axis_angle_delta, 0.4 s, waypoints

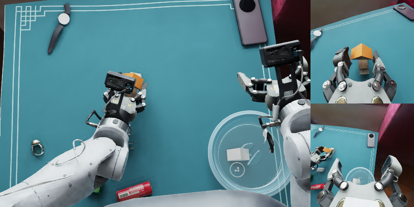R 461 -251 284, 82 10 -56, 14 -99 3, 121. L 519 47 64, 87 -28 -40, -32 -94 -6, 64. Camera 185 6 1092, 25 -2 -97, -7 -100 0

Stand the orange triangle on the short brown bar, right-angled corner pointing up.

left position: -0.4 0.0 -1.6; rotation: -0.72 -0.28 0.63 5.4; gripper: 2.3
